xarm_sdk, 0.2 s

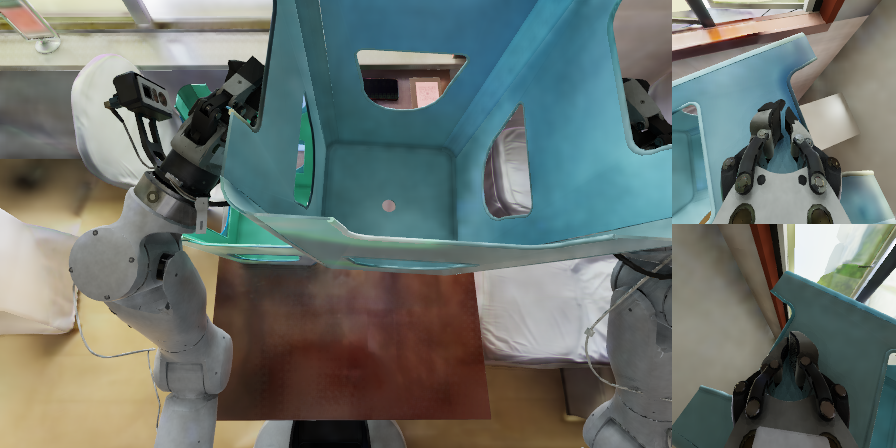R 562 -310 865, 79 37 49, 50 8 -86, 0. L 584 71 862, 75 -57 34, -33 12 94, 0. Camera 303 -13 1205, 31 0 -95, 0 -100 0
right.set_servo_cartesian([562.4, -310.1, 865.1, -60.3, -6.8, -68.6])
right.set_gripper_position(0)
left.set_servo_cartesian([583.6, 71.4, 862.3, 70.3, -5.7, 54.5])
left.set_gripper_position(0)

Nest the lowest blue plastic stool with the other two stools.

right.set_servo_cartesian([569.2, -259.8, 868.0, -60.8, -8.1, -66.0])
left.set_servo_cartesian([584.6, 81.4, 866.7, 69.9, -5.9, 53.6])
